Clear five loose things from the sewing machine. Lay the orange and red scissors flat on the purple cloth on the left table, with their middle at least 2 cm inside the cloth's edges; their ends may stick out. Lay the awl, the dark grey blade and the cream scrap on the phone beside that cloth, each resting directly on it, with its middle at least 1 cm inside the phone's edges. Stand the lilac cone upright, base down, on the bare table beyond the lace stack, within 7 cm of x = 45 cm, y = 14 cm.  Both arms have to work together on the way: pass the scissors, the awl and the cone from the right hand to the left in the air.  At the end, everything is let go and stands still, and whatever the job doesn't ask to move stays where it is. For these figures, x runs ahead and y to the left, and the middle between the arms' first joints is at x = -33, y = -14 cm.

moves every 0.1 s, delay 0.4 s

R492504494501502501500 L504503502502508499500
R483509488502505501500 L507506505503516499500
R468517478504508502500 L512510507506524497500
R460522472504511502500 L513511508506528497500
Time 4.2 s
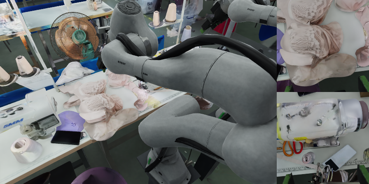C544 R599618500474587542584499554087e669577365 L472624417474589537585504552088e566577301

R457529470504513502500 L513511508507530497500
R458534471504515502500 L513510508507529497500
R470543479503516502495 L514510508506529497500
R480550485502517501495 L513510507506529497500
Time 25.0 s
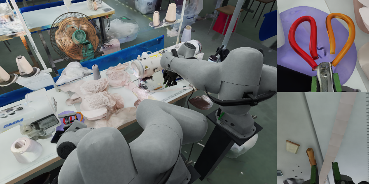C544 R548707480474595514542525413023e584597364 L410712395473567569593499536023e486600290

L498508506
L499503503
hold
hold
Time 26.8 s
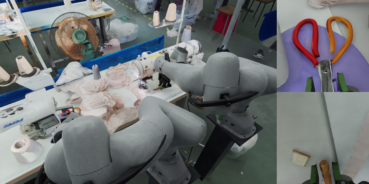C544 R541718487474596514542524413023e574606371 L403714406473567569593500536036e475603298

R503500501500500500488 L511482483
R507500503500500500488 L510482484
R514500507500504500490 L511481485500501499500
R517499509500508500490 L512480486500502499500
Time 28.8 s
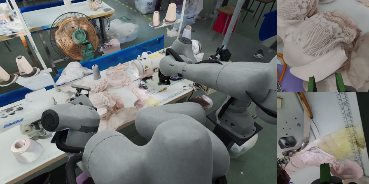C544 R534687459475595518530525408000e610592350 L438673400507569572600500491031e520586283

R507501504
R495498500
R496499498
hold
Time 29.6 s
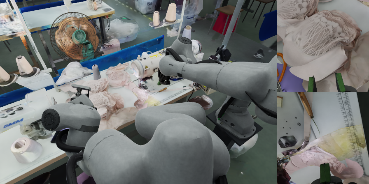C544 R534687460475595518530525408000e609592350 L439673400507569572599501489031e520586284

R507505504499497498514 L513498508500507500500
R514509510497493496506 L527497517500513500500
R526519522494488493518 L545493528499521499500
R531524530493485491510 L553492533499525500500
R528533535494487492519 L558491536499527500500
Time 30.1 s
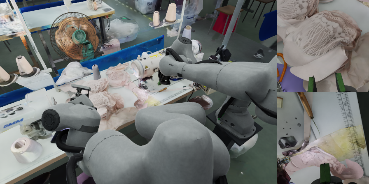C544 R535687460476595518531525408001e608592351 L440673400508569572599501487031e520587283

R520539535496490494510 L557492536499527500500
R509542529498495498507 L558492535499528500500
R502539526 L557490536499527500500
R495529516 L556490536499527500500
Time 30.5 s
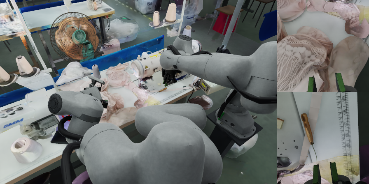C544 R546695469484598508549514414019e597588360 L459671412530570565590501456031e513588284

R494524509 L556491535498527500500
R494512502 L544493528498522500500
R498504501 L532495523499516500500
R499498501 L514497509499507500500
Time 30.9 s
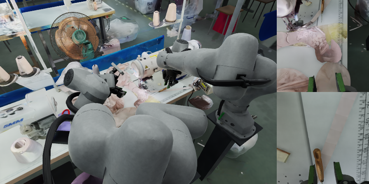C544 R551711480488599503554510417028e580590374 L484667426553571547565502424031e497588290

R499498501 L503499500
L497500496e502503496
L500500497e500503497
L502500500
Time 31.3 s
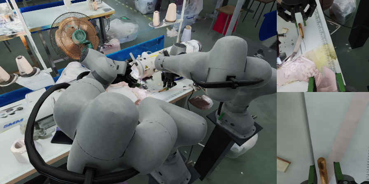C544 R550716481488599504554510417028e576594376 L502665437564572529540501409031e481586304

hold
hold
hold
hold
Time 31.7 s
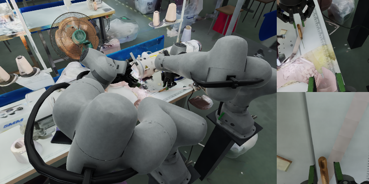C544 R549715481487599504555510417028e576593377 L501665437564572528540500408031e480587304

R499503500
R497505500
R497508501
R497506502
R499505502
R499504501
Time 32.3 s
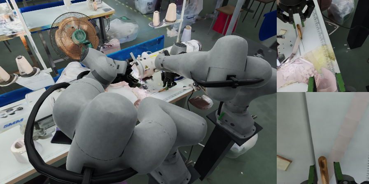C544 R549716481487599504555510417028e576593377 L502665437564572528540500408031e480587304

R500505500
R500505501
R500504501
R500504501
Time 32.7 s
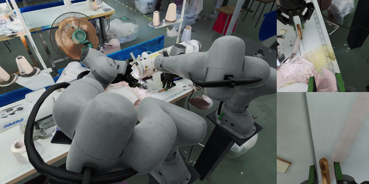C544 R548717481487599504555510417028e575594378 L502665437564572528540500408031e480587304

R500505501
R500500500
hold
hold
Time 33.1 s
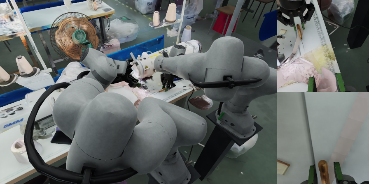C544 R548718481487599504555510417028e575595378 L502665437564572528540500408031e480587304

hold
R500501499500500500472
R500500500500500500472
R500500500500500500475
R500500500500500500484
R500500500500500500489
